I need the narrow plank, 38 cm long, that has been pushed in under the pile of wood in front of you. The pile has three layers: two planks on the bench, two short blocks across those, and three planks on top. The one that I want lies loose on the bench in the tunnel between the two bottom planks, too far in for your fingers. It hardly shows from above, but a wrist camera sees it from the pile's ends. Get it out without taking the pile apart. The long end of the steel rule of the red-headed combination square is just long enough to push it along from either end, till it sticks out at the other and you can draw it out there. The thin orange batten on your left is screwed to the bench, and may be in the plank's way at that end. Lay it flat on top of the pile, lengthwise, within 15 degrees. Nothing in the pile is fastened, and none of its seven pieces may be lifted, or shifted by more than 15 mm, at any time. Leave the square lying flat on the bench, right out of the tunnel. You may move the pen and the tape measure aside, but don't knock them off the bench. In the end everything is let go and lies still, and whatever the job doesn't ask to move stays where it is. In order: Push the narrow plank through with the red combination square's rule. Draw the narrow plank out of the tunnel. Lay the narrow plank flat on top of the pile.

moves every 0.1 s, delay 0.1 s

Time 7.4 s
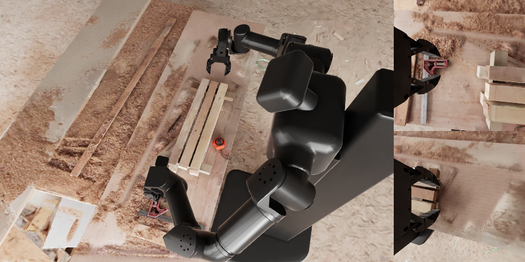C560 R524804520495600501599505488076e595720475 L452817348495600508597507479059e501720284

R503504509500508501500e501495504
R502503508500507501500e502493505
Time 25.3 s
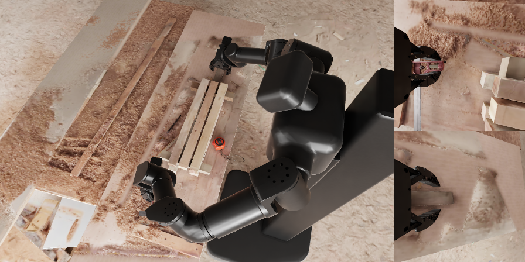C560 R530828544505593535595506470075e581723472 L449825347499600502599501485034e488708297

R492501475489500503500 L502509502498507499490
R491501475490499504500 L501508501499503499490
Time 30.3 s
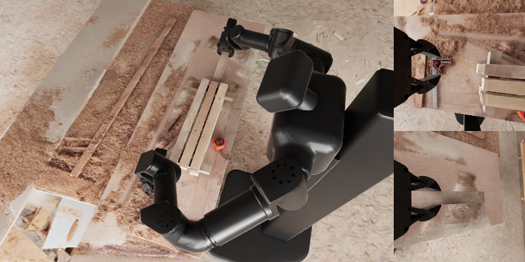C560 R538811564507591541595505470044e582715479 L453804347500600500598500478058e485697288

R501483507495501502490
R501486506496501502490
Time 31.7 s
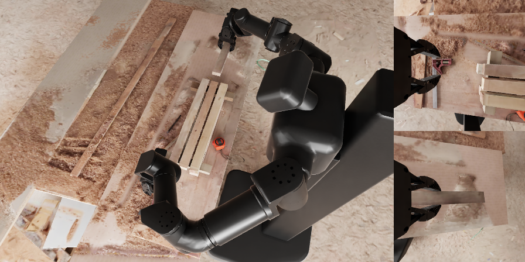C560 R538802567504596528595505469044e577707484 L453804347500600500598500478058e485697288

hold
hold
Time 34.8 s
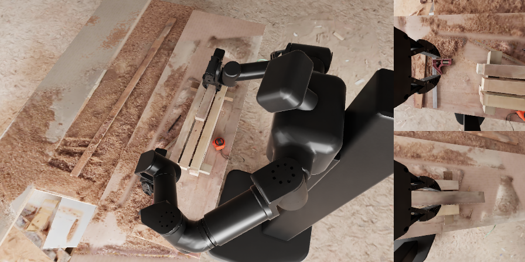C560 R515802491504595529594506468044e595728466 L453804347500600500598500478058e485697288

R490499475
R490499474
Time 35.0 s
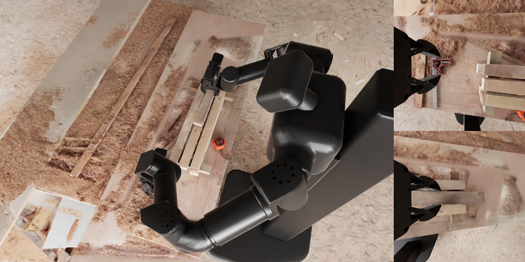C560 R513802484504595529595506468044e592725470 L453804347500600500598500478058e485697288

R489499470
R488499467
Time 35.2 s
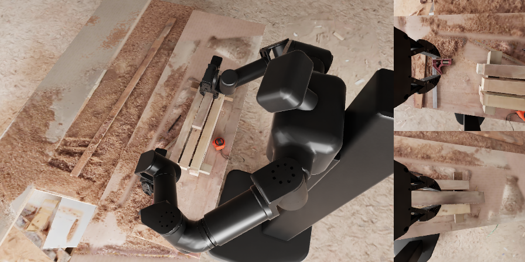C560 R512802479504595529594506468044e588723472 L453804347500600500598500478058e485697288

R490499475
R492502481
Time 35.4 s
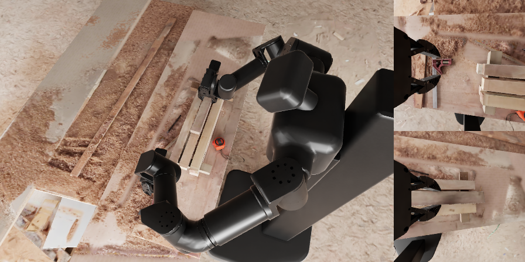C560 R510802473504595529595506468044e582721474 L453804347500600500598500478058e485697288

R493506484e483500498
R494507485
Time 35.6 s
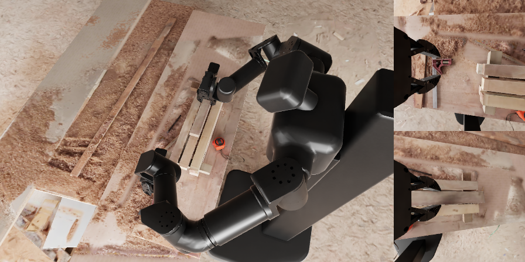C560 R508802470504595530595506469044e579721474 L453804347500600500598500478058e485697288

R495505489
R496504491
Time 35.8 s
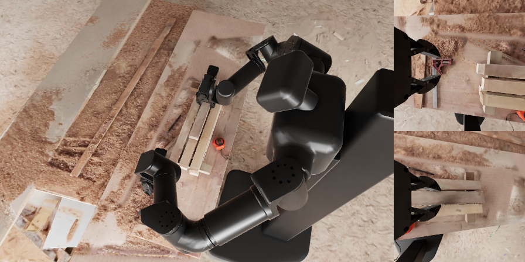C560 R507804467504595530595506469044e576721473 L453804347500600500598500478058e485697288

R498503494e488495502
R498504495e487493504
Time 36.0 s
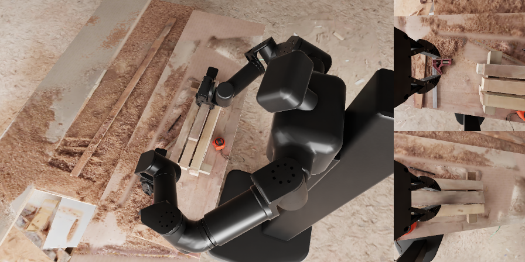C560 R507805466504596529595506469044e575722472 L453804347500600500598500478058e485697288

R496503497
R497505496
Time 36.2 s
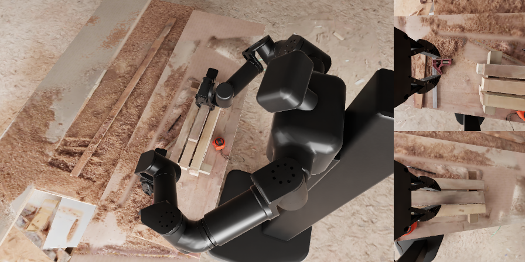C560 R507806465504595530595506469044e573720473 L453804347500600500598500478058e485697288

R498506495
R499504496e492497501
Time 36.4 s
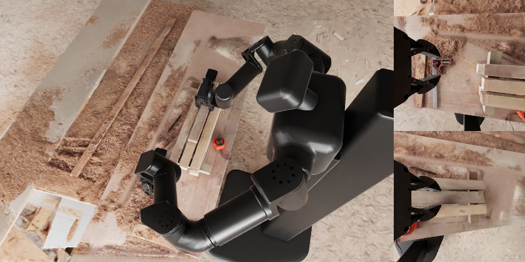C560 R506806465504595530595506469044e572721473 L453804347500600500598500478058e485697288

R500502497e493496502
hold
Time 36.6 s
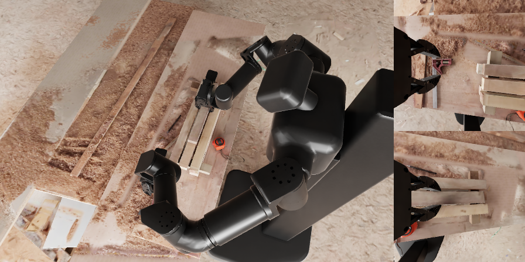C560 R506807464504595530595506469044e571720473 L453804347500600500598500478058e485697288

hold
hold
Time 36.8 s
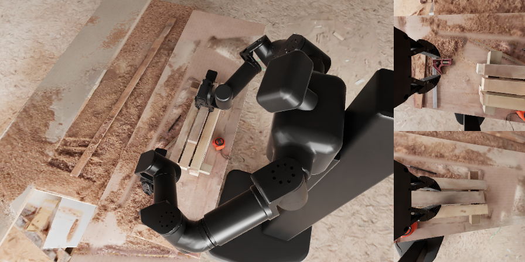C560 R506807464504595530595506469044e571720473 L453804347500600500598500478058e485697288

R500500499500500500529
R500500499500500500529
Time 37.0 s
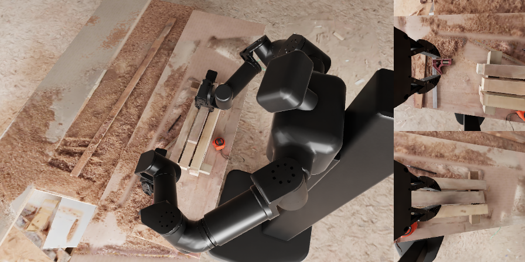C560 R506807464504595530595506469045e571720473 L453804347500600500598500478058e485697288

R500500499500500500526
R500501499500500500511
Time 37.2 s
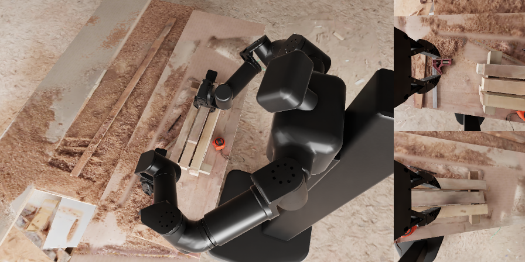C560 R506807464504595530595506469065e571720473 L453804347500600500598500478058e485697288

hold
hold
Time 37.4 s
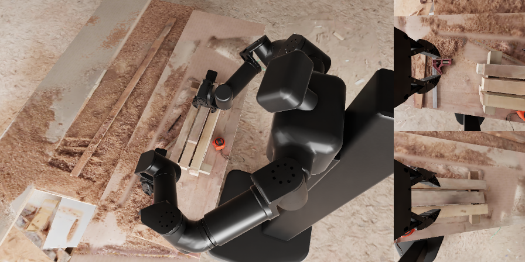C560 R506807464504595530595506469071e571720473 L453804347500600500598500478058e485697288

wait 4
R501490502
R502480504
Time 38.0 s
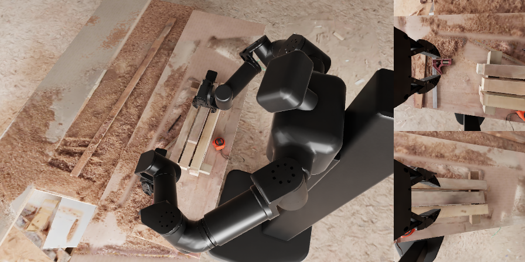C560 R506807464504595530595506469072e571720473 L453804347500600500598500478058e485697288

R502463511494499502500
R504452517489499504500e526458534
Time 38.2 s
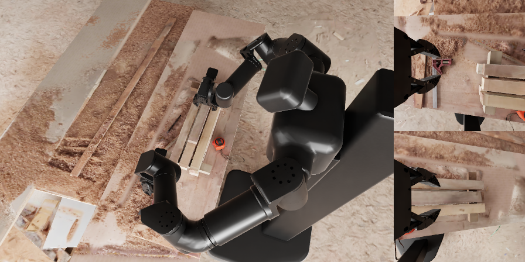C560 R507802465504596528595505469072e572716476 L453804347500600500598500478058e485697288

R501457520491500505500e524459529
R499468514494499504500
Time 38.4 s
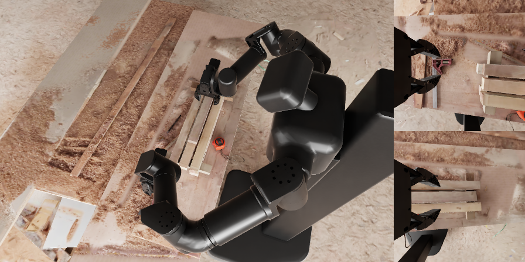C560 R509793468502598520595504469072e577709482 L453804347500600500598500478058e485697288

R499484506496499502500
R499494503
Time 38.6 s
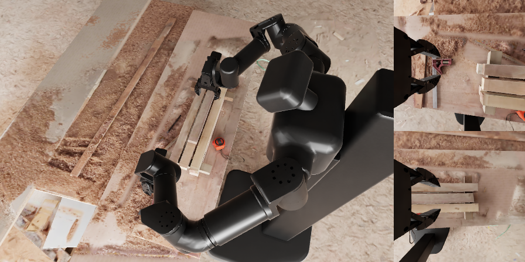C560 R508788471500599516595505469072e580704485 L453804347500600500598500478058e485697288

hold
hold
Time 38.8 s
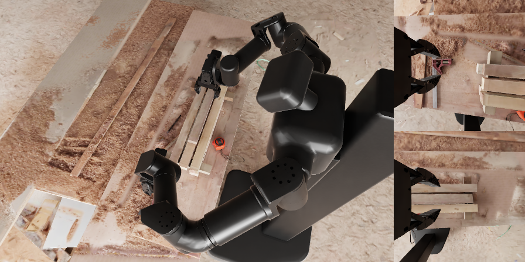C560 R508788471499599516595506469072e581703486 L453804347500600500598500478058e485697288

hold
hold
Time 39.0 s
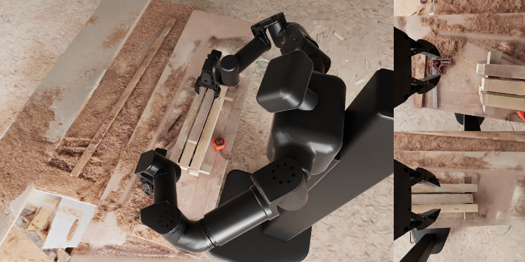C560 R508788471499599515595506469072e581703486 L453804347500600500598500478058e485697288

hold
hold
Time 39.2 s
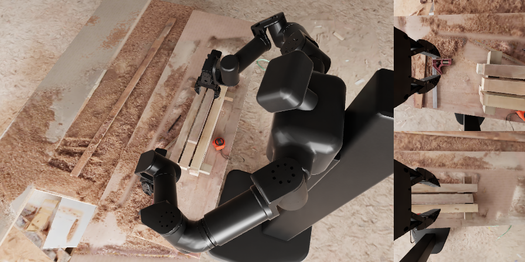C560 R508787471499599515595506469072e581703486 L453804347500600500598500478058e485697288

hold
hold
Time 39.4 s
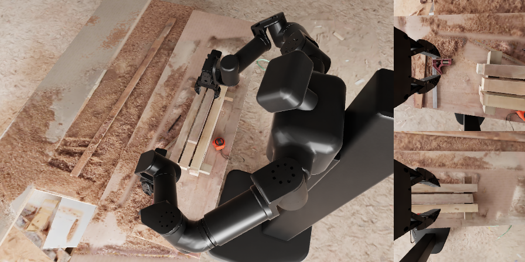C560 R508787471499599515595505469072e581703486 L453804347500600500598500478058e485697288

hold
hold
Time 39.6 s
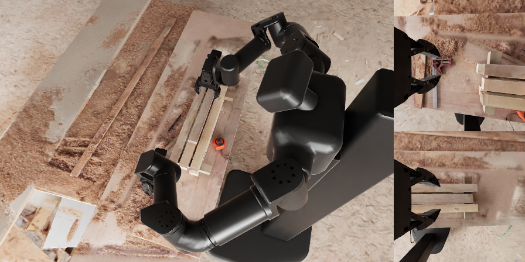C560 R508787471499599515595505469072e581703486 L453804347500600500598500478058e485697288

hold
hold
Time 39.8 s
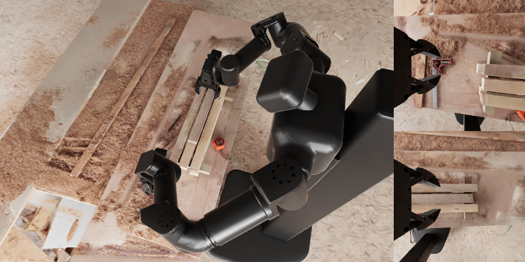C560 R508787471499599515595505469072e581703486 L453804347500600500598500478058e485697288

hold
hold
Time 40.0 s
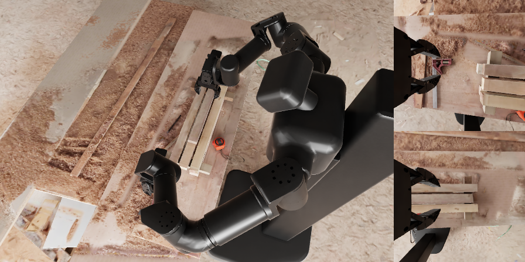C560 R508787471499599515595505469072e581703486 L453804347500600500598500478058e485697288

done
